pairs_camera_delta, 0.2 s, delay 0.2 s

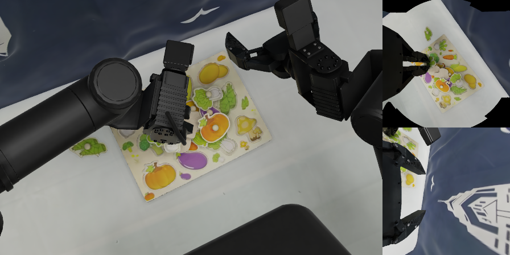R 114 -198 950, -40 -55 74, 87 -49 10, 108. L -49 17 1028, -6 23 97, 99 16 2, 12. Camera 1088, 0 -22 -98

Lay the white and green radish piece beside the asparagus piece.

L: position x=-89 y=+73 z=-7 rotation rx=+0.3 ry=+2.3 rz=-0.5 grip=-12
